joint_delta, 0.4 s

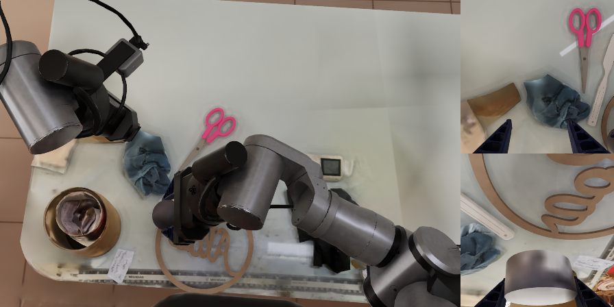R joints -55 -25 48 -102 -63 78 66, 302 102 71, -3 46 -89, -100 -8 0, 55. L joints -71 69 -49 -107 81 78 68, 443 173 189, 31 -20 -93, -56 -83 -1, 50. Camera 134 -23 1035, 29 2 -96, 6 -100 0

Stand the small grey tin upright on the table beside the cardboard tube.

R494602547600561464491459
